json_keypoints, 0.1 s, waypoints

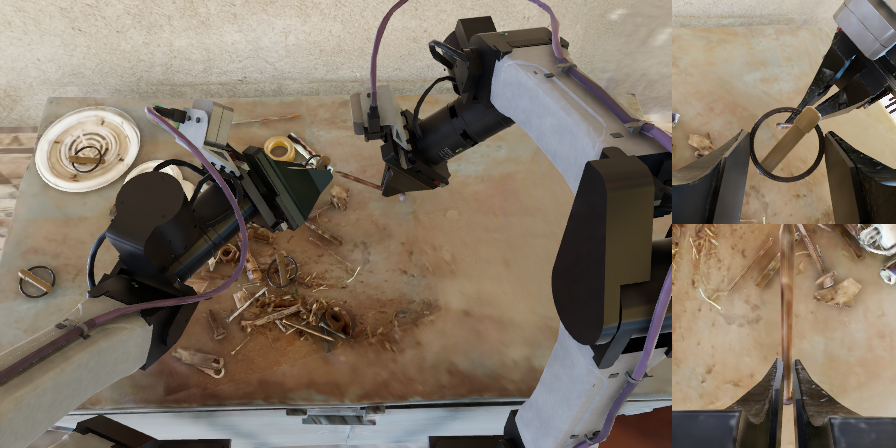R 346 -82 106, -9 72 -69, 100 8 -4, 6. L 321 23 186, 75 -66 -5, -54 -65 54, 48. Camera 6 -6 692, 44 -1 -90, -1 -100 0
{"right": {"points": [356.4, -168.3, 189.0, 333.1, -83.0, 106.9, 358.5, -80.9, 105.9]}, "left": {"points": [230.8, 102.2, 191.4, 302.7, 1.1, 204.3, 339.2, 45.2, 167.5]}}

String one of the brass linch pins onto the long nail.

{"right": {"points": [355.9, -160.9, 195.0, 336.8, -72.7, 115.2, 356.7, -70.9, 115.0]}, "left": {"points": [230.6, 102.7, 189.8, 307.7, 7.6, 196.4, 334.0, 40.2, 169.1]}}
